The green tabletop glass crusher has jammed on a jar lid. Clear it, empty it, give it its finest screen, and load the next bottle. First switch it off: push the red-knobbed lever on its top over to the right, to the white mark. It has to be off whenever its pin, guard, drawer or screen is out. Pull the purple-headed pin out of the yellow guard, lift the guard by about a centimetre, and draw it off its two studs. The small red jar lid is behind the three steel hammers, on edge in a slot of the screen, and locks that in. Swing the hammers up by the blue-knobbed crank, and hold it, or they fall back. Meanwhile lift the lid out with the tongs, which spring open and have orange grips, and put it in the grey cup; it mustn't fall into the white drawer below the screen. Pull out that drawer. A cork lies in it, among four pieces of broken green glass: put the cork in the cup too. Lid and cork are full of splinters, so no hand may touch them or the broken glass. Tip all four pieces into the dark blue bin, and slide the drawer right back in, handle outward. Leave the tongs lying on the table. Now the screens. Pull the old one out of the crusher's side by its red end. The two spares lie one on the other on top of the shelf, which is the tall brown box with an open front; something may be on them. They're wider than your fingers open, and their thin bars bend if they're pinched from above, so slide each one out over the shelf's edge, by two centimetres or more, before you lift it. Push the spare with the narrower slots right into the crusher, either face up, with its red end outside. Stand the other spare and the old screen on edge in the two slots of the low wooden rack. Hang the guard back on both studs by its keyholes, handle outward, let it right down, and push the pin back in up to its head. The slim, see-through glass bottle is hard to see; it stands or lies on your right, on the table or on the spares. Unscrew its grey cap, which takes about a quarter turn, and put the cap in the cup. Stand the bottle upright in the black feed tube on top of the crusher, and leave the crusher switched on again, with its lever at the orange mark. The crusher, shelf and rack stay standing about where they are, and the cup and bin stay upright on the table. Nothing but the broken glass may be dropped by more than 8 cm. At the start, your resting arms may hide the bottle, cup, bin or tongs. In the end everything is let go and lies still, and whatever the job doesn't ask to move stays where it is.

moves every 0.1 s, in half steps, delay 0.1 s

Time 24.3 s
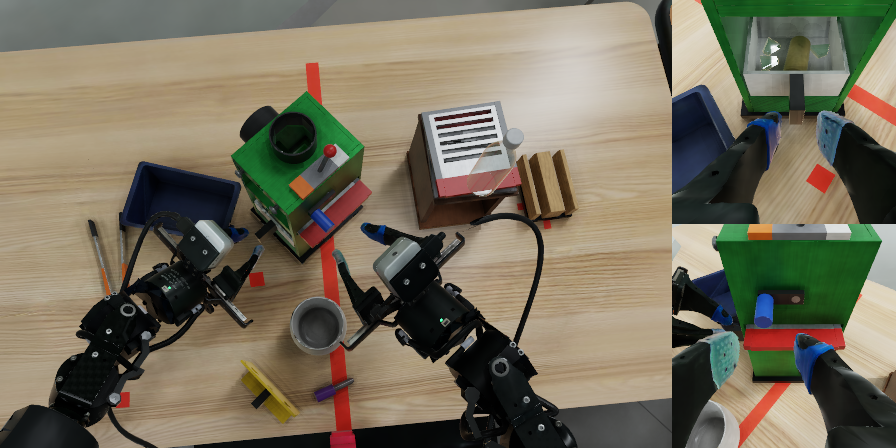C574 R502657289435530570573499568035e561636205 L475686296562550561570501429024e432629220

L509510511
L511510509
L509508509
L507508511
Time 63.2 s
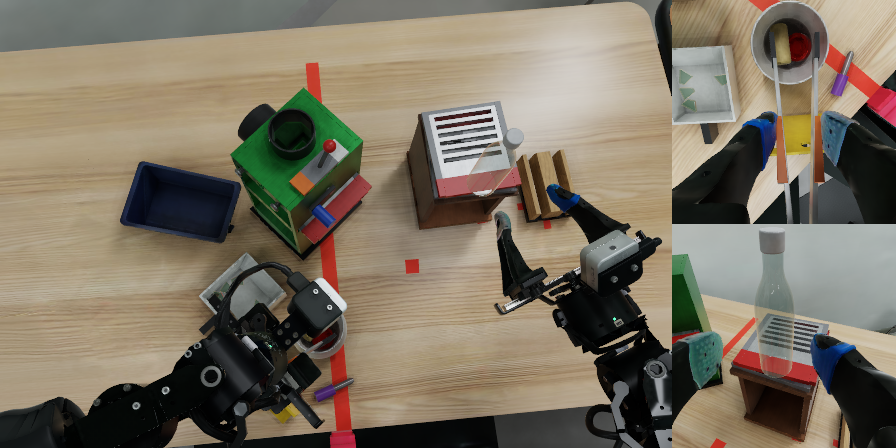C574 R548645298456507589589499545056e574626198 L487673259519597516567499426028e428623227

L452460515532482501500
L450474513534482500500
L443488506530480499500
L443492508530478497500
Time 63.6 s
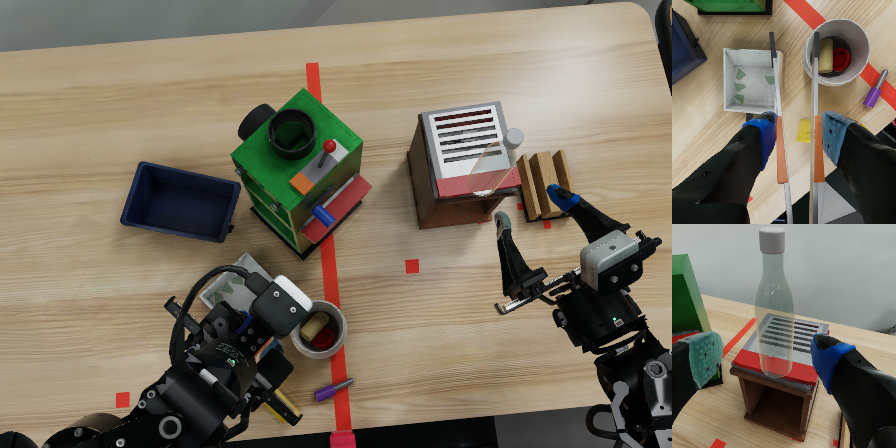C574 R548645298456507589589499545056e574626198 L478664264516590541575516436028e420616220

L437498510529478495500
L433506509529478495500
L429518511527478493500
L429530509521482488500
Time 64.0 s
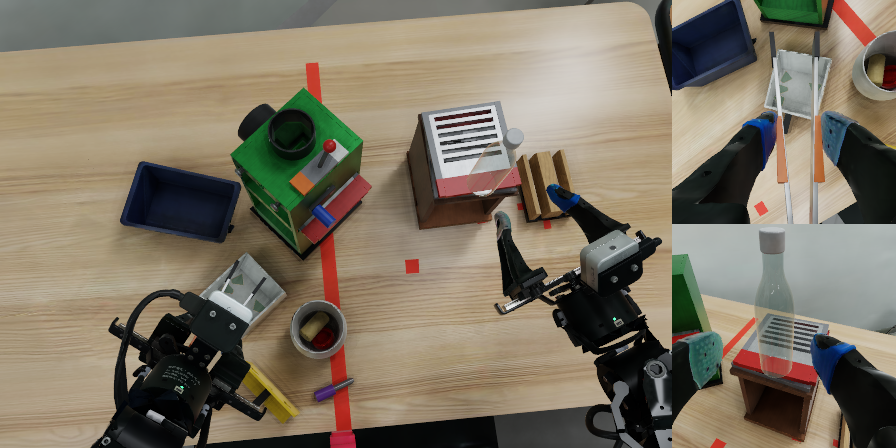C574 R548645298456507589589499545056e574626198 L467663267513577562585524452028e414608209

L439526508515486493500e494478465
L443532508513490493500e499490470
L447542511516492486500
L435552507514492485500
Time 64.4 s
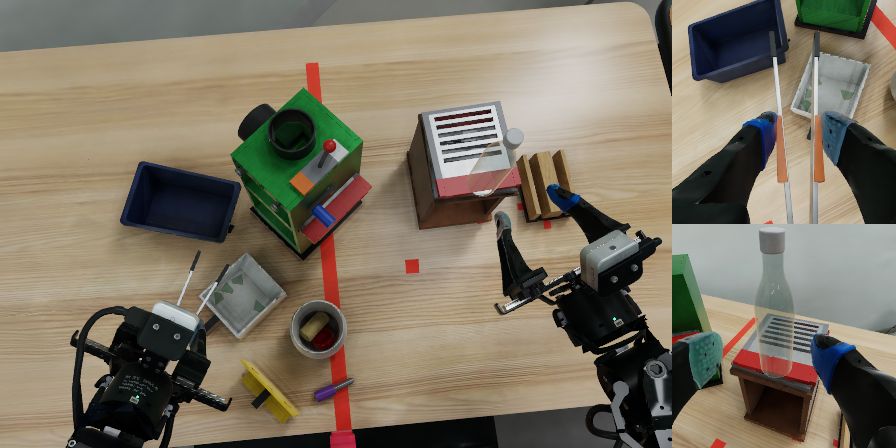C574 R548645298456507589589499545056e574626198 L456668270515567573590521462028e413604203

L437556508512494485500
L441558510512498485500
L443560510512498483500
L459538506507498493500
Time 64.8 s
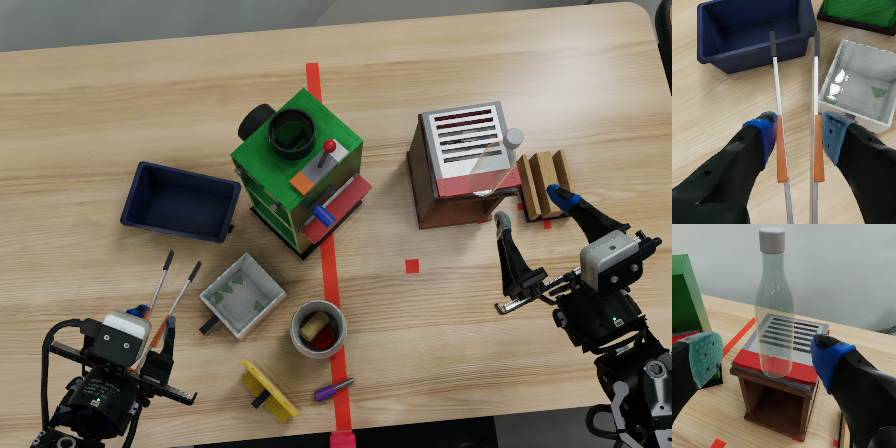C574 R548645298456507589589499545056e574626198 L446679271522558579593512465028e414607201

L461538506505498492500
L463542510510504485500
L451552511509502487500
L459538510509500493500
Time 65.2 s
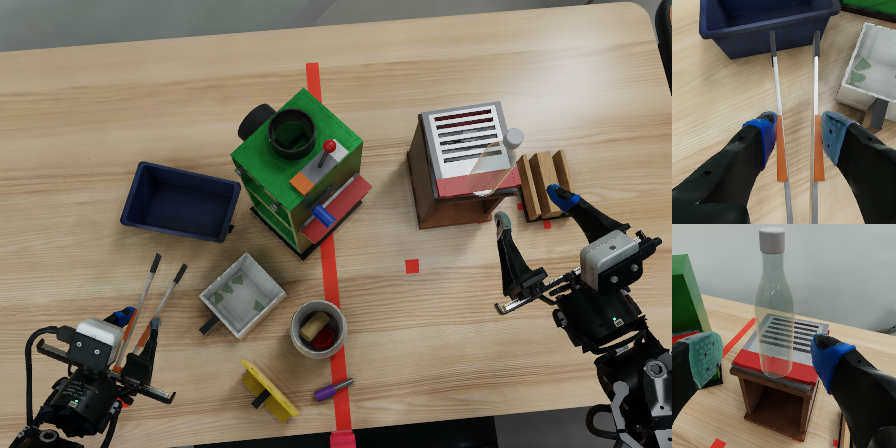C574 R548645298456507589589499545056e574626198 L439687272528552581593505465028e418614202

L471532509507500495500
L481530506505502494500
L481526508
L483520506502500498500
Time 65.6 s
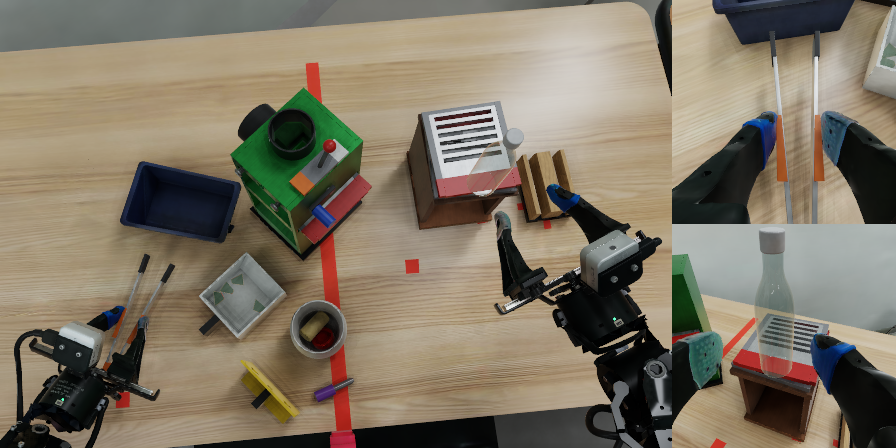C574 R548645298456507589589499545056e574626198 L434694273531547583593501464028e422621205

L489512507504500498500
L493512505
L498512504
L499512506
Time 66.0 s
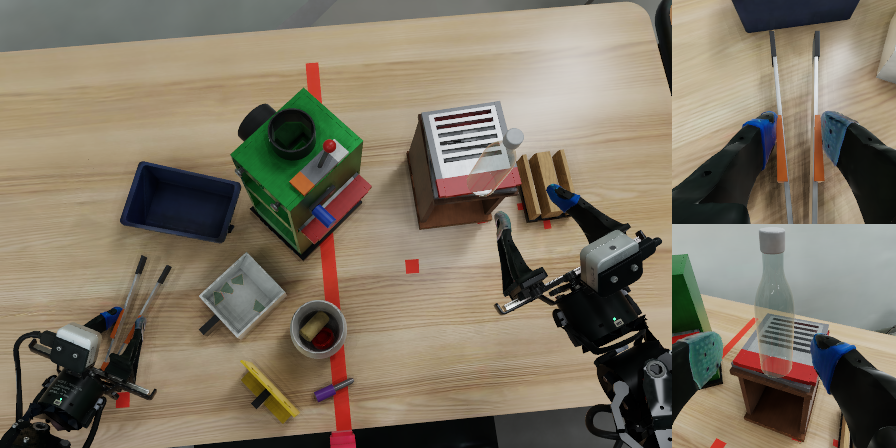C574 R548645298456507589589499545056e574626198 L432698273531546583593501464028e426625208

L500514504
L499510506
L498504504502502500522
L497498506502502500522
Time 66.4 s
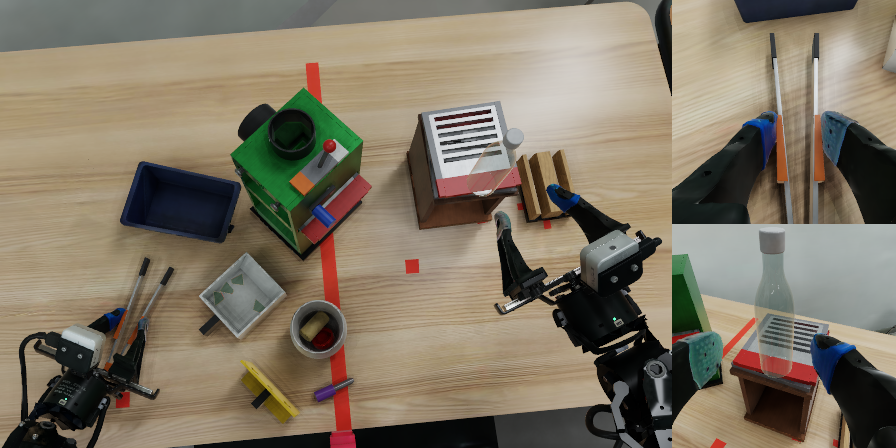C574 R548645298456507589589499545056e574626198 L433700273532546583593501464033e428627210

L499498506500500500513
L502498504
L500496504
L500496504
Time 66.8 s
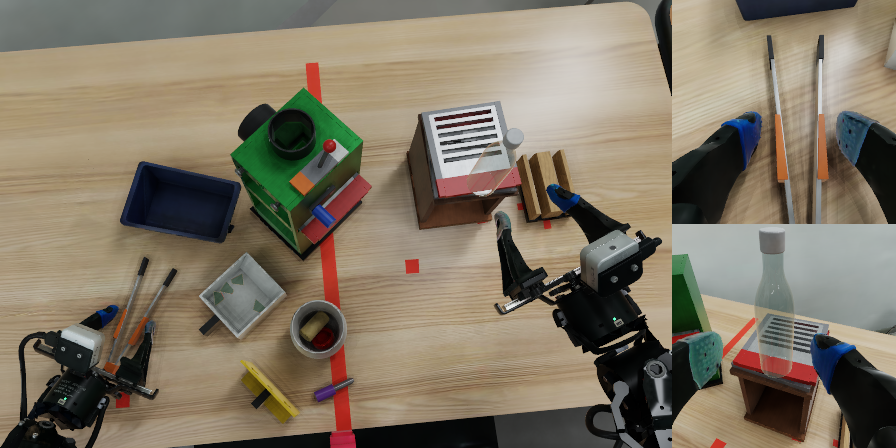C574 R548645298456507589589499545056e574626198 L432701273532546583593500464050e429628210

L502498504
hold
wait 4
L496474496
L497448492
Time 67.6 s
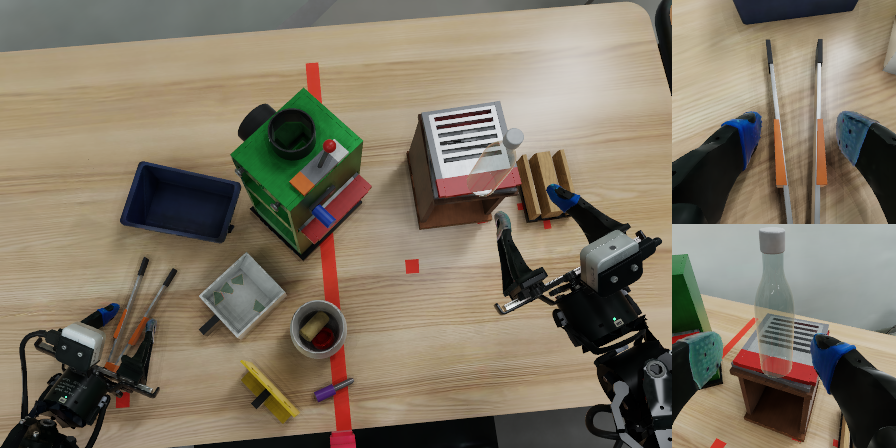C574 R548645298456507589589499545056e574626198 L433700274532546583593500464050e428627210

L511448475500514500500
L532460465498526500500
L547474455496528500487
L556482447496528500487
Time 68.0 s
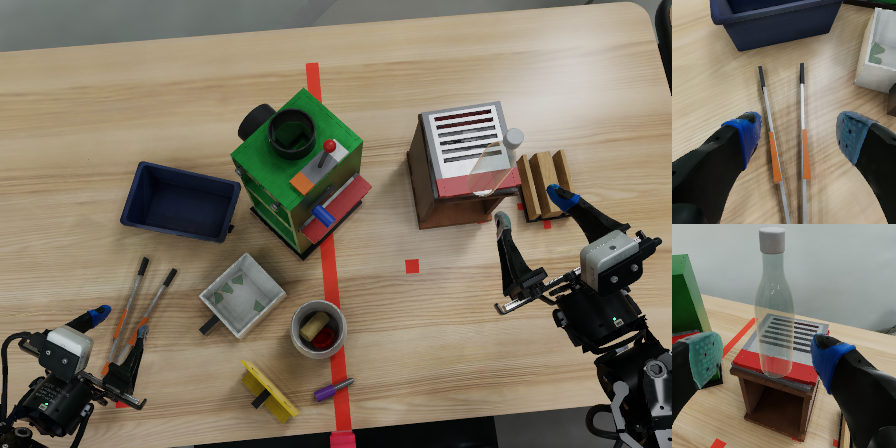C574 R548645298456507589589499545056e574626198 L434690271539546580589502455047e420618205

L556490449494524499492
L556504468496522500500
L554516483496522502500
L553522491496518500500
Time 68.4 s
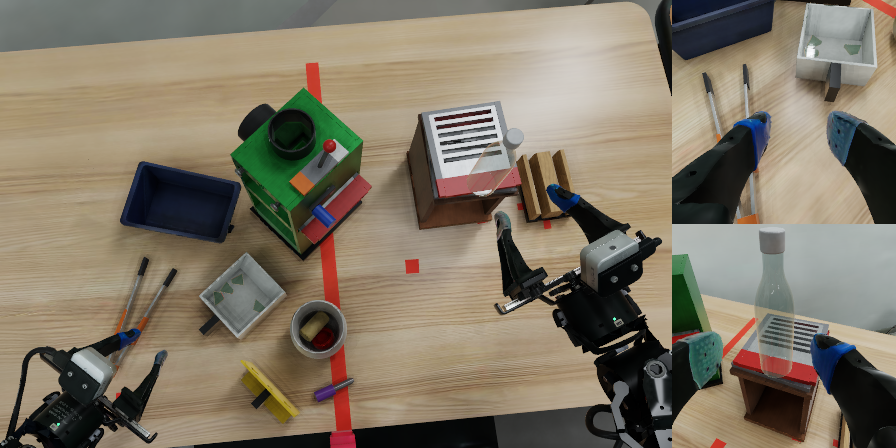C574 R548645298456507589589499545056e574626198 L444689263551549571580502441037e418614203

L540514500500514500500
L528516503498510500500
L517520508498506500500
L513518509
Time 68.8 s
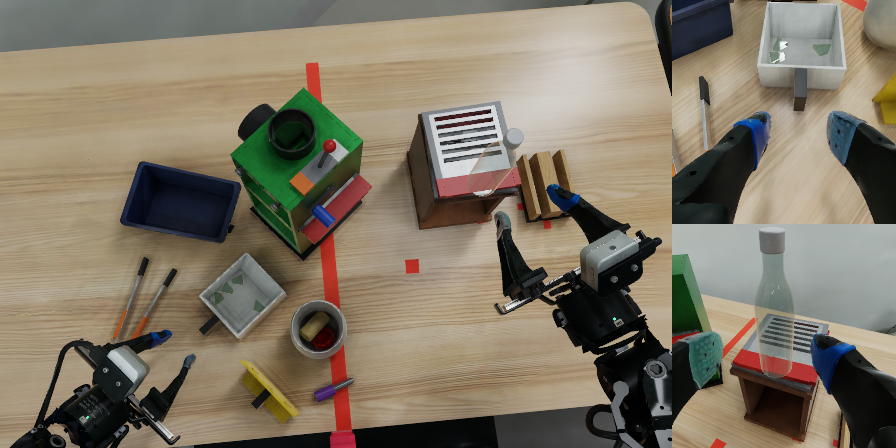C574 R548645298456507589589499545056e574626198 L452692263557550565575501434037e420617205

L511514507500504500500
L508512505
L507512507498504500500
L510514505
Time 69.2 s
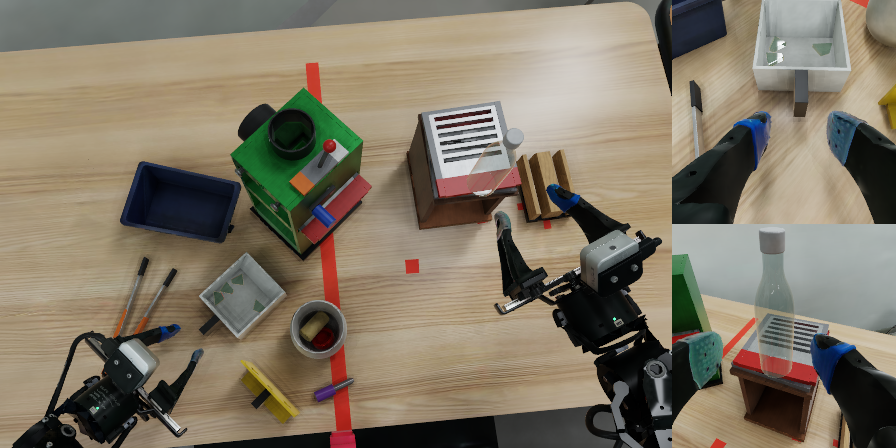C574 R548645298456507589589499545056e574626198 L454695265559550564573501432037e421620206

L510510505500504500500
L506508501
L502504500
hold
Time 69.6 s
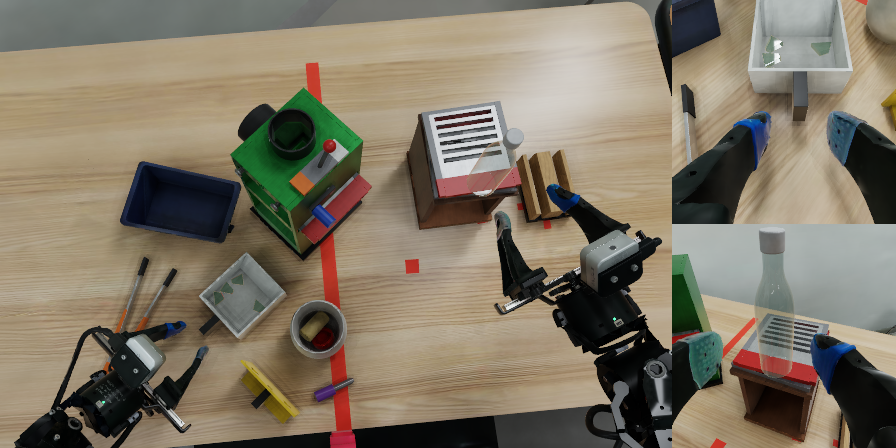C574 R548645298456507589589499545056e574626198 L455696266559550563572502431037e423622208

hold
L502502498
hold
hold
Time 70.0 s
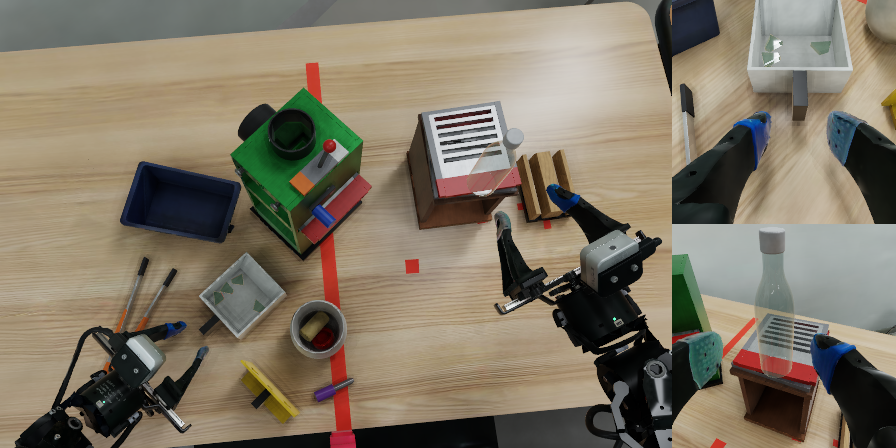C574 R548645298456507589589499545056e574626198 L455696266560550563572501431037e423622208

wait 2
L509506507
L515510514
L519510514498502500500
L509508509
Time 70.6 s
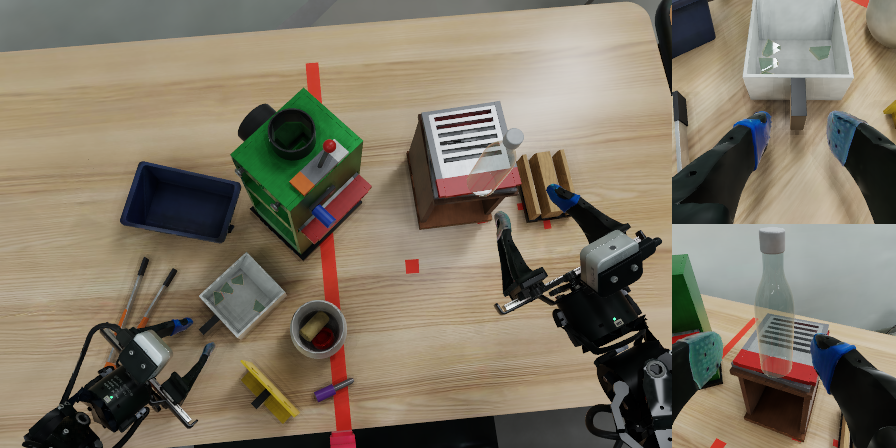C574 R548645298456507589589499545056e574626198 L457697267560549563572501430037e424623209

L505506509
L505508507
L507510509
L509510509
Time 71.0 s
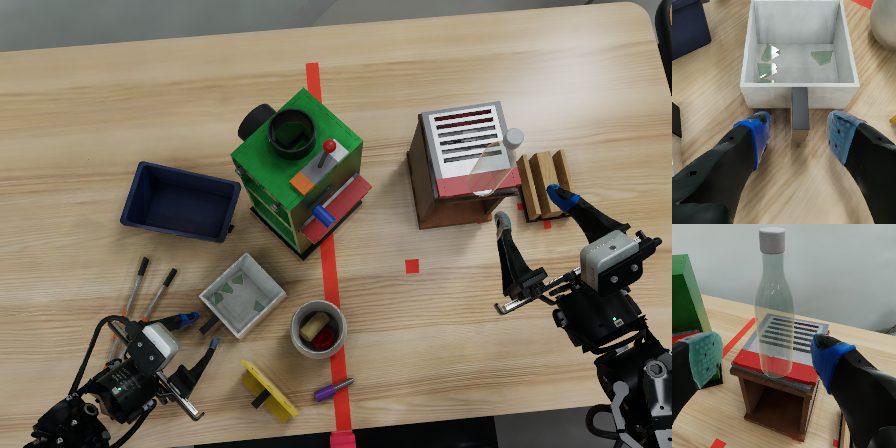C574 R548645298456507589589499545056e574626198 L459699269561550562571500430037e425625210

L507508509
L504504504500500500463
L500502500500500500463
L498502498500500500477
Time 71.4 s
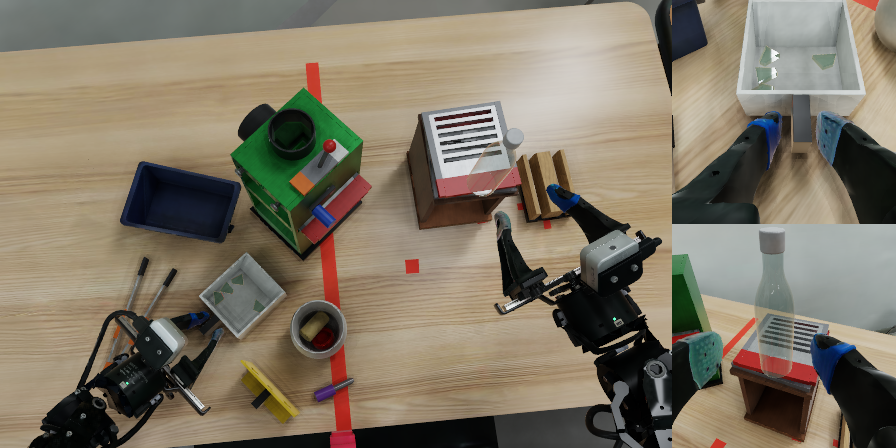C574 R548645298456507589589499545056e574626198 L460700270561550562571500430017e427626212

L498502498500500500491
L498502500500500502491
L500502500500500502491
hold
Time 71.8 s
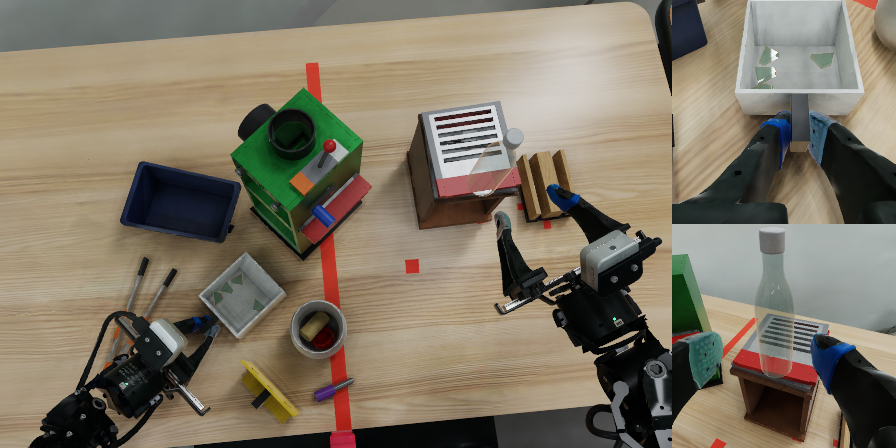C574 R548645298456507589589499545056e574626198 L460700270561550562571501430010e427626211

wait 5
L500472498
L502442498
L510404499503498494491
L523378508509492489491
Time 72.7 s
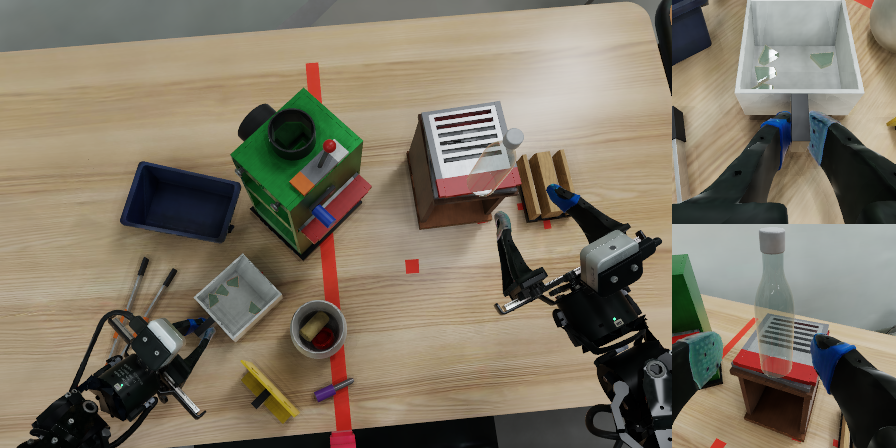C574 R548645298456507589589499545056e574626198 L459697269559554560571502430010e423622209

L507382531514486485491
L483398550516482486491
L459430562515482490491
L454454560515484492491
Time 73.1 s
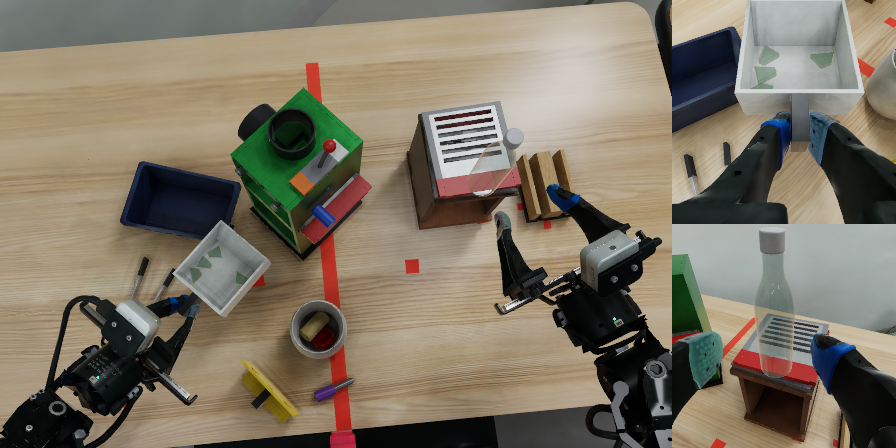C574 R548645298456507589589499545056e574626198 L457676276554547570579502438010e416611205

L454464560513486489491
L470474541511490491491
L467476543511490493491
L461478550511488491491
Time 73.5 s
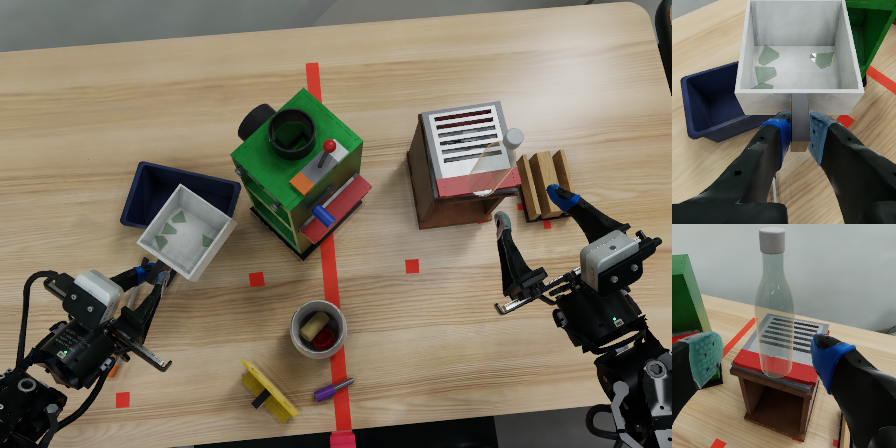C574 R548645298456507589589499545056e574626198 L449672284549542576584502445010e416611207

L445474565515484492491
L465478543513490493491e511518507
L468480541511490493491
L461482544511488491491
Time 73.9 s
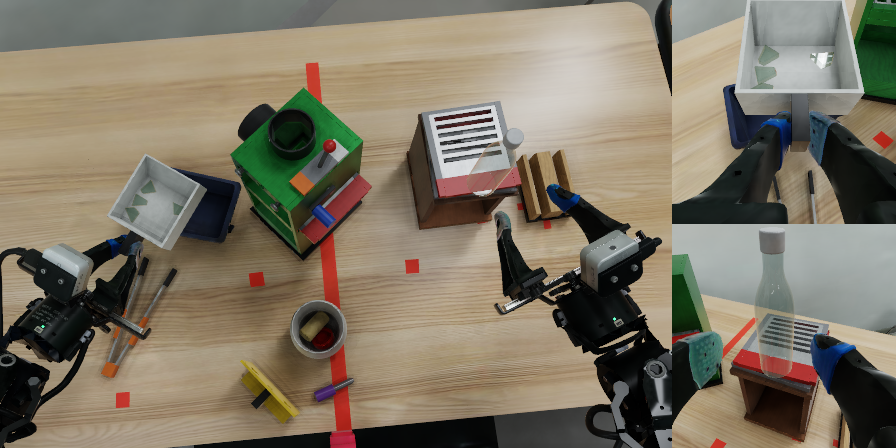C574 R548645298456507589589499545056e574626198 L440670292544537582588503452010e417614209

L457484546511486493491
L461478542513488493491
L479482528509494493491
L483484524509494493491
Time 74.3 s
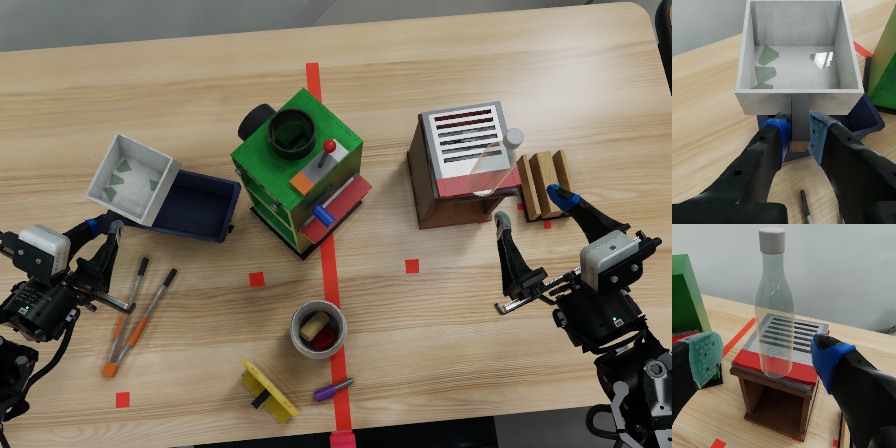C574 R548645298456507589589499545056e574626198 L434670298539534586591502458010e419617212

L483482524509494493491
L484482522511494495491
L486480521511496495491
L490482519509496495491
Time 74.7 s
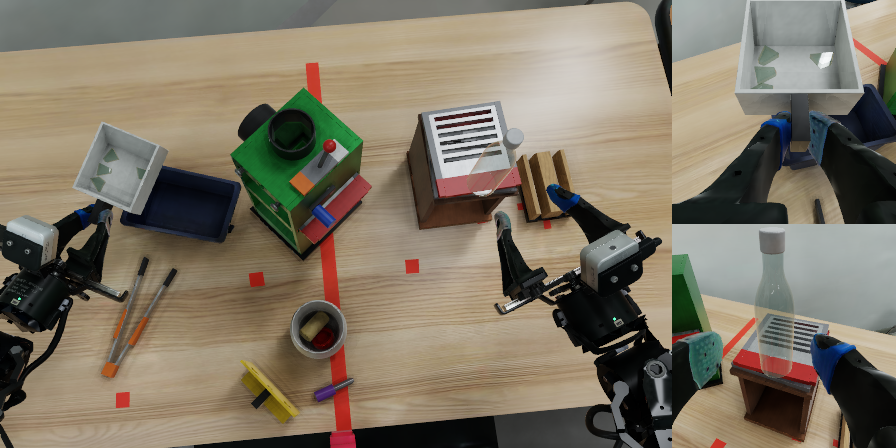C574 R548645298456507589589499545056e574626198 L430670302536531588593502462010e421619215

L490482519509496495491
L488482519509496495491
L488482517509498495491
L493482513507498495491
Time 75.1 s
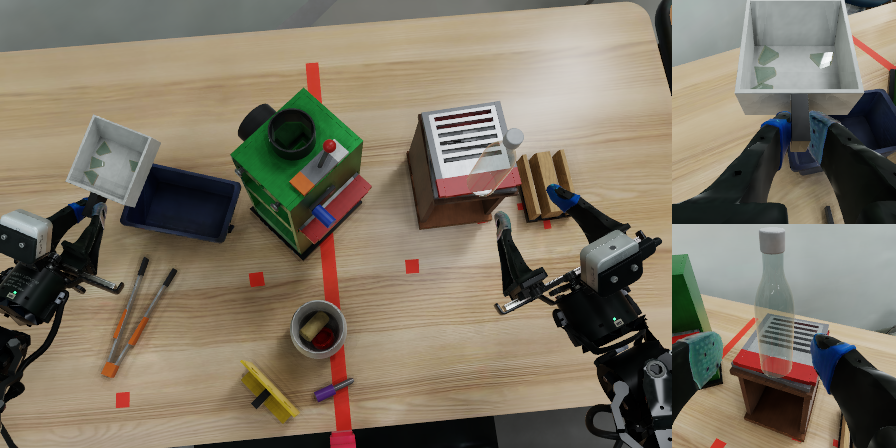C574 R548645298456507589589499545056e574626198 L428669304534530589593502464010e422620216

L497484510522512538491
L501484508540526581491
L503484506546532597491
L502484504544532597491
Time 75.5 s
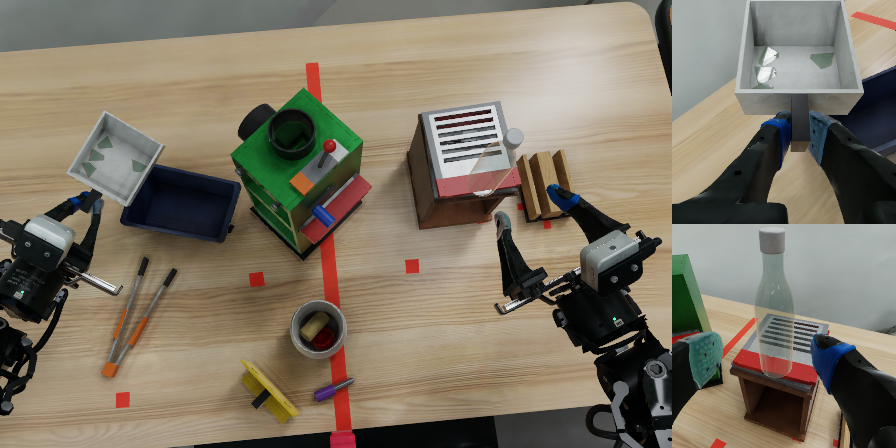C574 R548645298456507589589499545056e574626198 L428669305533529590580542457010e422619218

L502484504528520555491
L506484505511508511491
L506488503
L504490502
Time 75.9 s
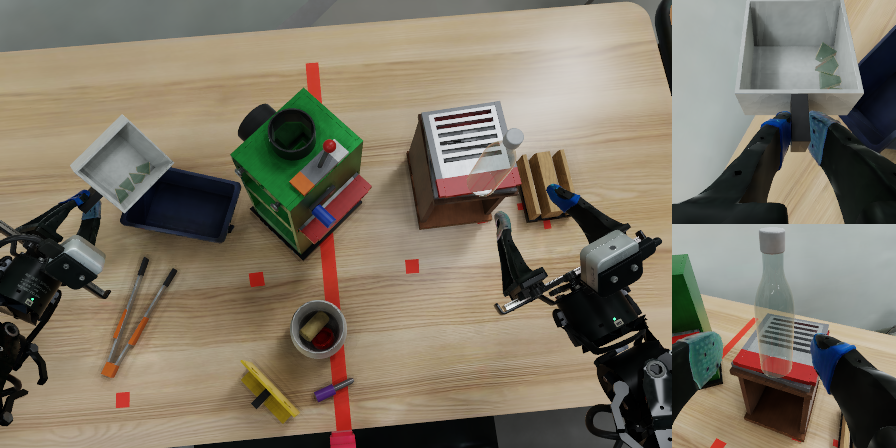C574 R548645298456507589589499545056e574626198 L427668305533528590555572458010e421618218

L504490500
L504490500
L504492502
L504496502
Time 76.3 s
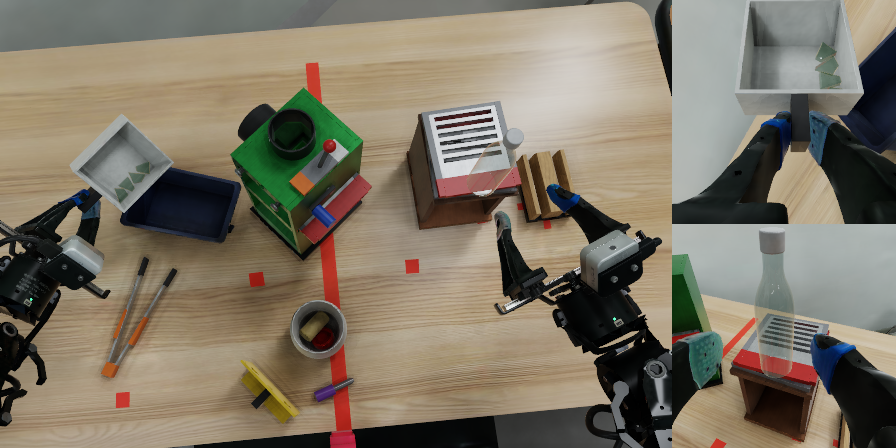C574 R548645298456507589589499545056e574626198 L427668305533527590555572458010e421618218

L502496502
hold
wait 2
L500500500518512544491
L500500500533526588491
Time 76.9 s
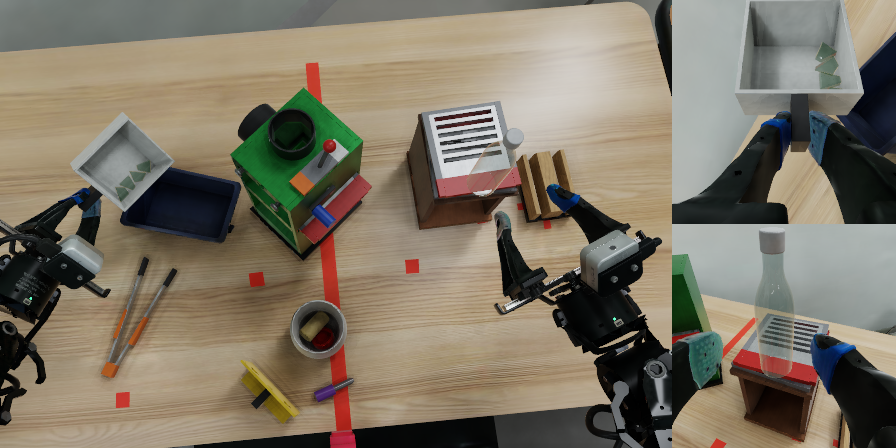C574 R548645298456507589589499545056e574626198 L428667305534526590556572458010e421618219

L500500498540530603491
L498496500542530603491
L504494500531520572491
L510490501518512540491
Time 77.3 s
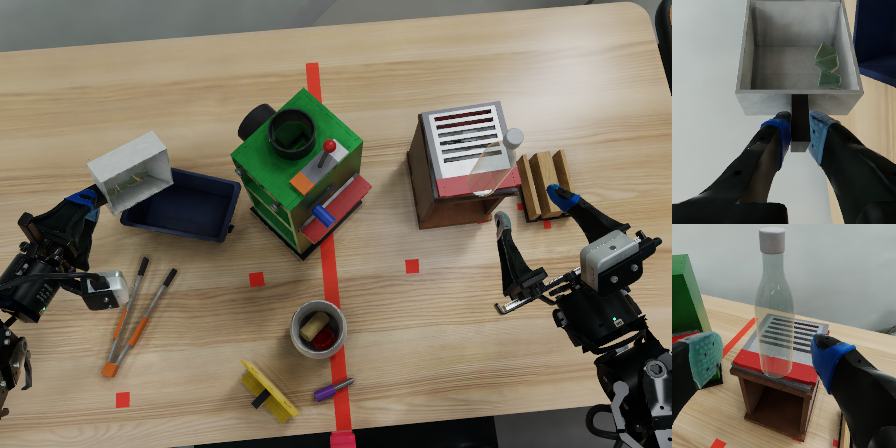C574 R548645298456507589589499545056e574626198 L428668305534527590483596478010e420616220

L516488500513510531491
L518488498515510532491e497500486
L520488498515510532491e498504484
L516490498513506530491
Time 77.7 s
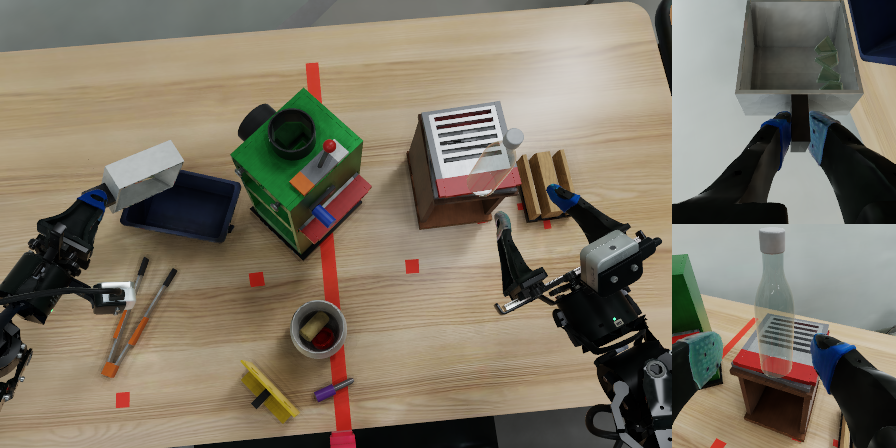C574 R548645298456507589589499545056e574626198 L431666305535527590457590490010e419614219

L519492494511508527491
L515494493512506523491
L513500491508506519491
L515500492506506519491
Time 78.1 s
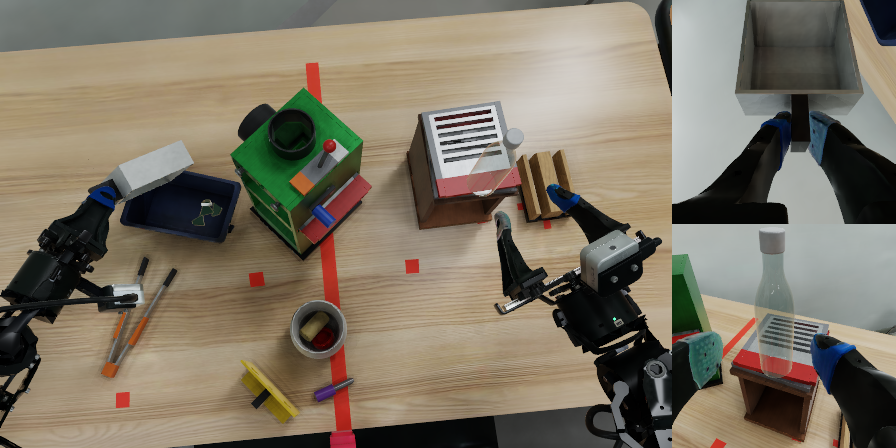C574 R548645298456507589589499545056e574626198 L434664305535525590441581500010e418614218

L511498491506504521491
L513496491508504519491
L509500493505504511491
L505504494
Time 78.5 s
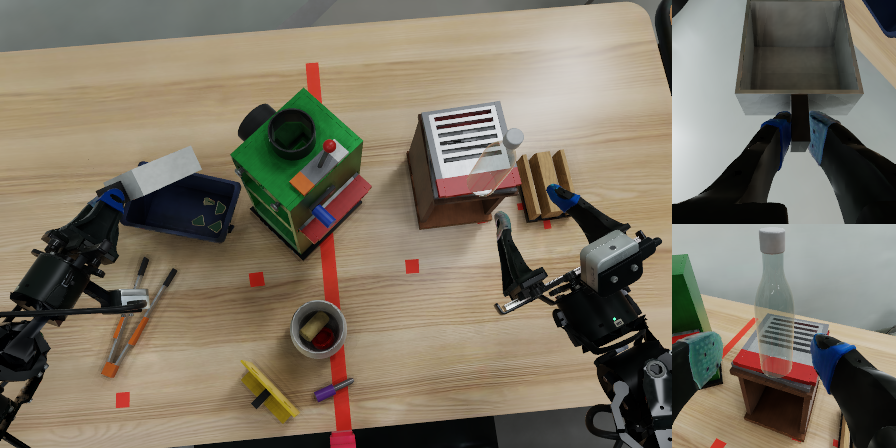C574 R548645298456507589589499545056e574626198 L437663305535526590431572506010e417613217

L500504496
L498504496
L498504496
L500502496
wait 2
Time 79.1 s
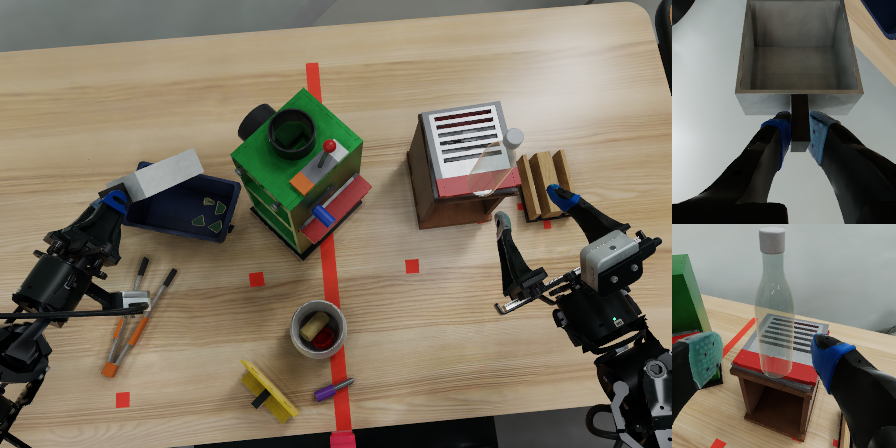C574 R548645298456507589589499545056e574626198 L437663304535526590431572506010e417613217

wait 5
L500500500484488460491
L500500500468476420491
L504498500466474406491
L504496502466474406491
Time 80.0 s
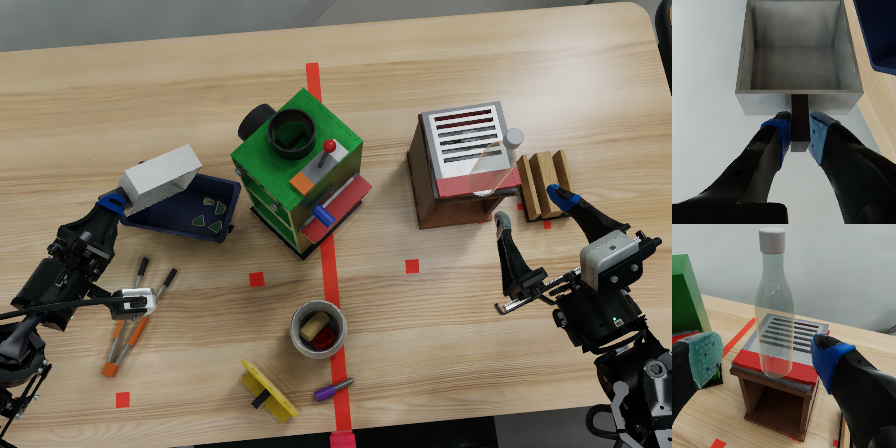C574 R548645298456507589589499545056e574626198 L437664303534527590461591487010e417613216

L504498502466474406491
L506498503466474404491
L504498502466474404491e512522485
L504498500466474404491e514522483
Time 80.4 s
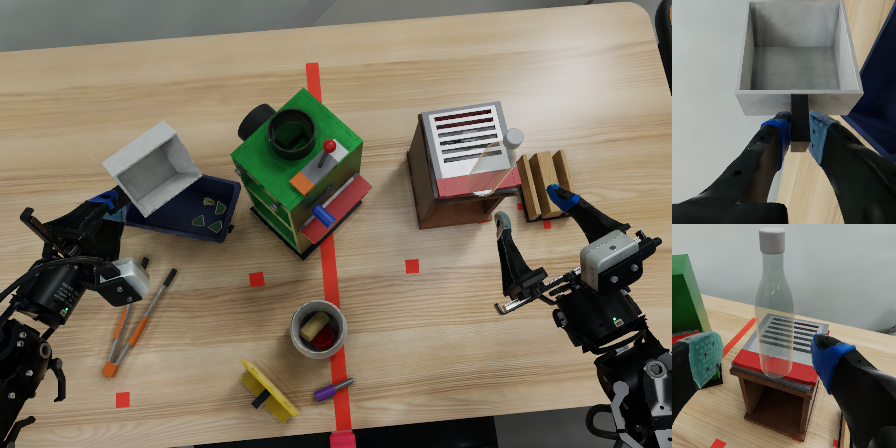C574 R548645298456507589589499545056e574626198 L436664304534527590523591465010e418615215

L502498500464472404491
L502496500466474404491
L504494502466474404491
L504496502466472404491
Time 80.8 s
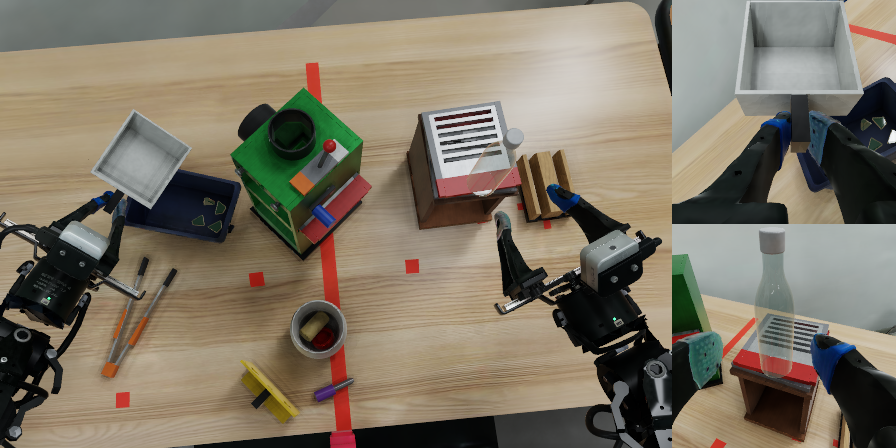C574 R548645298456507589589499545056e574626198 L437664304534527590579543457010e420618212

L516506482478488445491
L532518459489506487491
L546528446492514501491
L544526446492514503491
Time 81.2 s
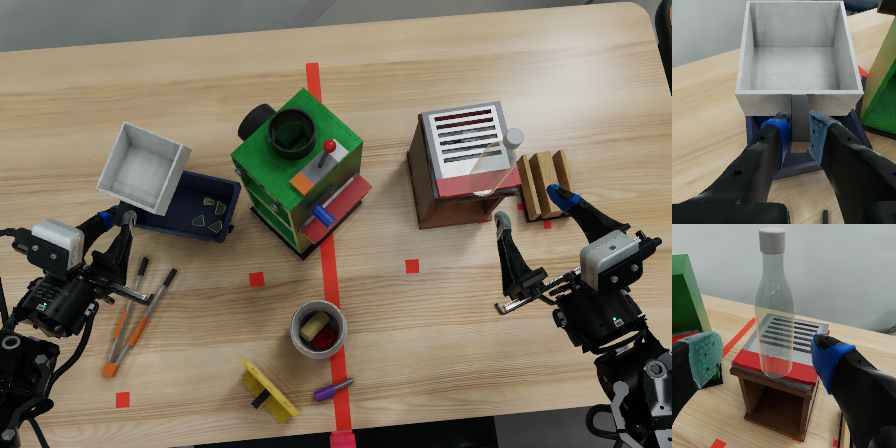C574 R548645298456507589589499545056e574626198 L439666300536530589593501463010e421619209

L546524448492514503491
L547526451492514503491
L551530453492514503491e506506481
L549532453490514503491e508508483
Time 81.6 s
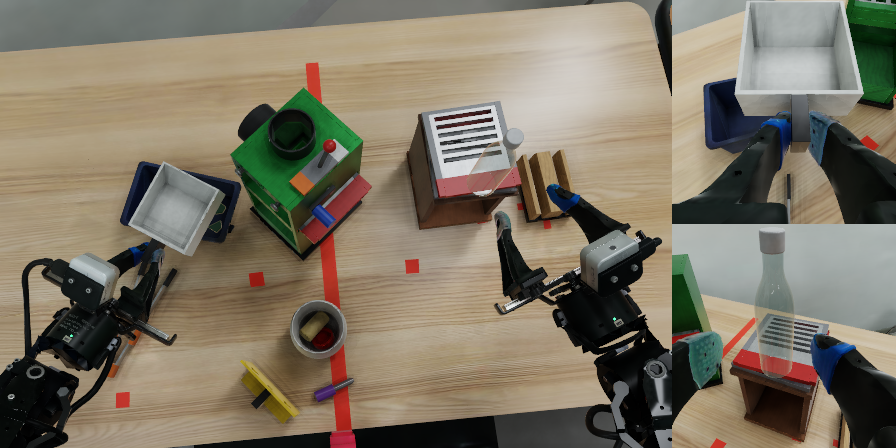C574 R548645298456507589589499545056e574626198 L448673288543539582588502453010e420618205

L546526465492512501491
L538518478494510501491
L534516483496510500491
L530514485496508500491
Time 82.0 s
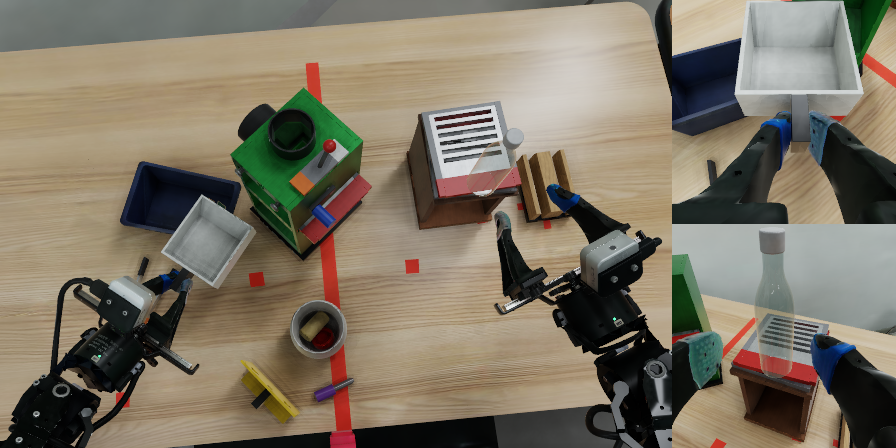C574 R548645298456507589589499545056e574626198 L454679282547545576585502447010e421619203

L523510488496506500491
L517504494
L518500502
L517500508
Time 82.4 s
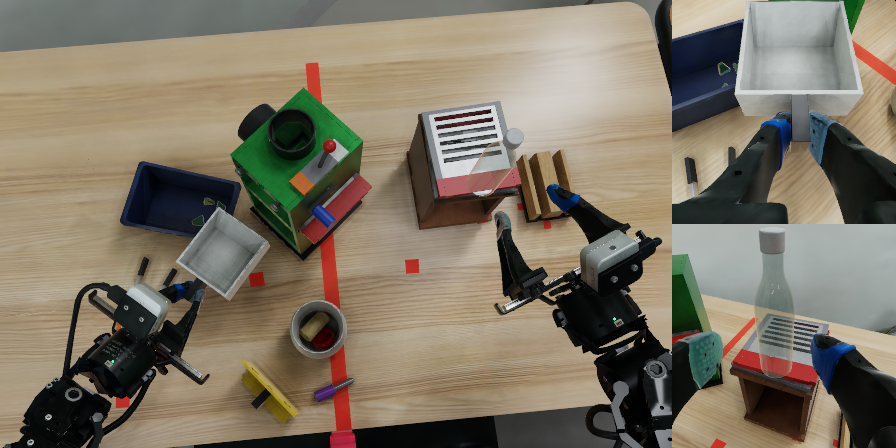C574 R548645298456507589589499545056e574626198 L458682279549549572582501443010e421620203

L519500510
L517500514502502498491
L515500514
L513500511
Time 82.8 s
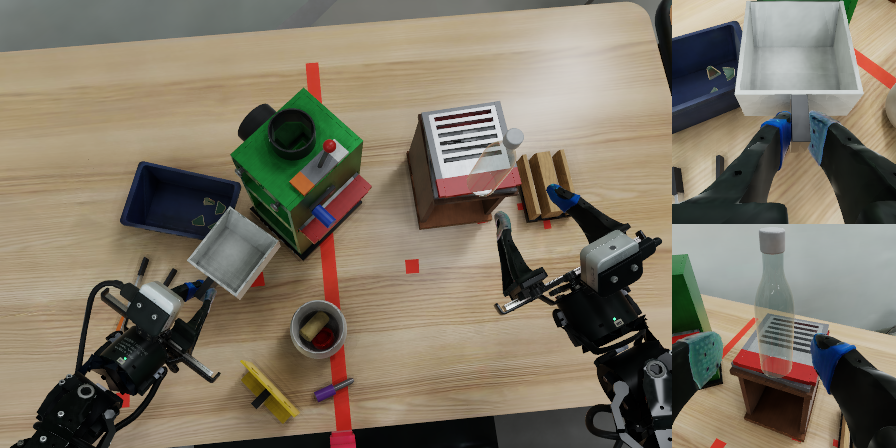C574 R548645298456507589589499545056e574626198 L461683280550549572582501442010e422621204

L509498509
L505496509
L501494506
L503494506
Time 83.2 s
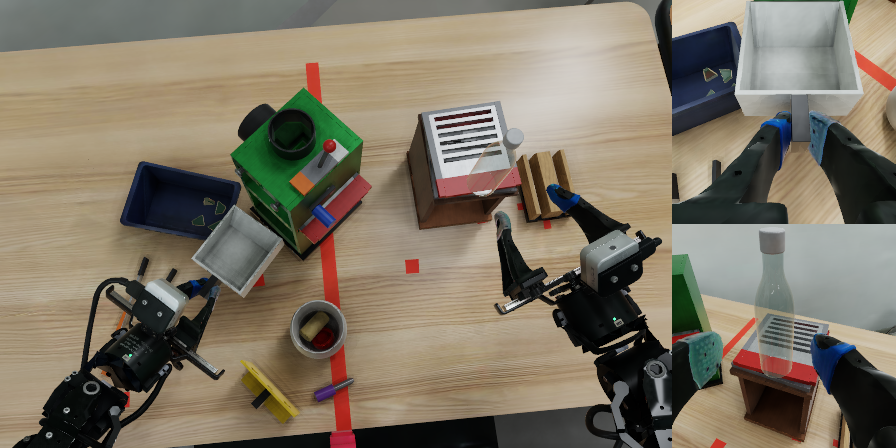C574 R548645298456507589589499545056e574626198 L462683281550549571582501442010e423622205

L504494504
L504494504
L504496504
L502496504
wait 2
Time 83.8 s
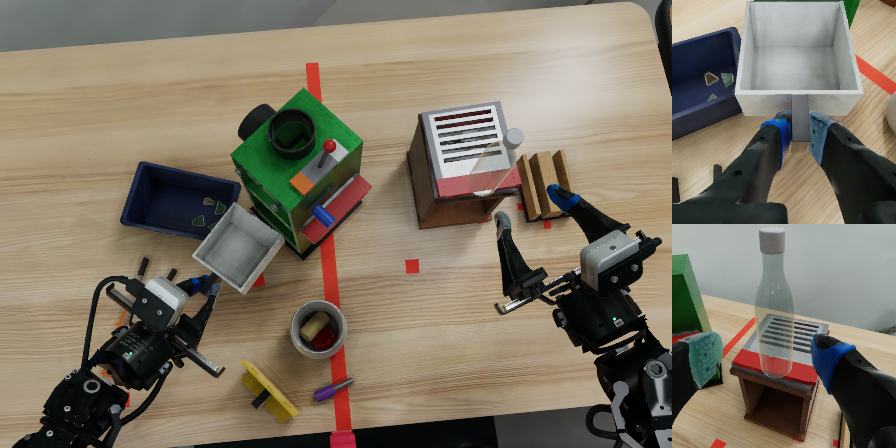C574 R548645298456507589589499545056e574626198 L462683281551548572582501442010e423622205

hold
L506500503
L512498505498500500491
L515500510
L515498512
L519498508
L520500502
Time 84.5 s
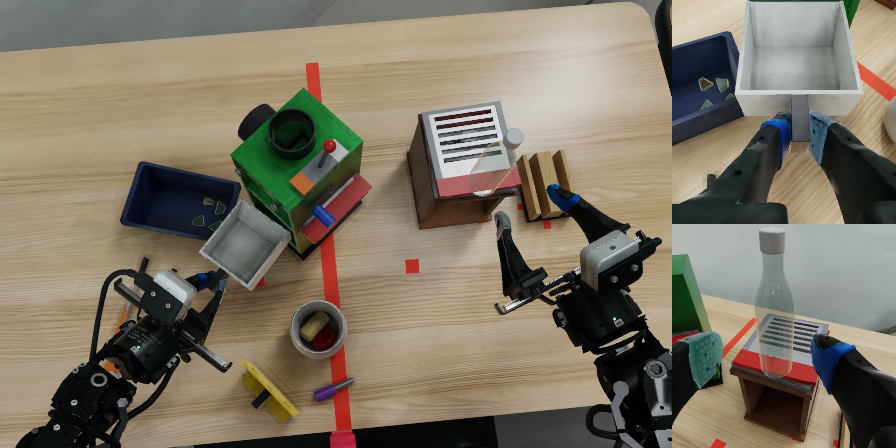C574 R548645298456507589589499545056e574626198 L465683283550549571582500442010e424623206

L521500508500502500491
L516498516500506500491
L509498513
L505502509498506500491
